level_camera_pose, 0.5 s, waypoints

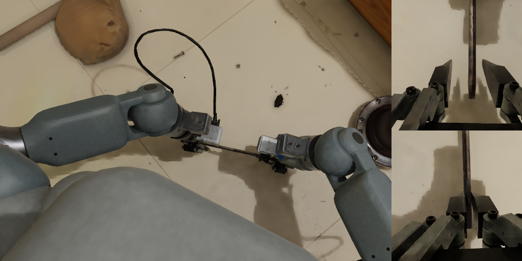R 164 1118 130, -40 91 8, 21 0 98, 8. L 34 1115 164, 40 91 -8, -21 0 -98, 34. Camera 1207, 0 99 17, 100 0 0
R541780282460591508521500598008 L509779291540591492479500402034

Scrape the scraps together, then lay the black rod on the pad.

R541779283460591509521500598000 L509779291540591492480500402034
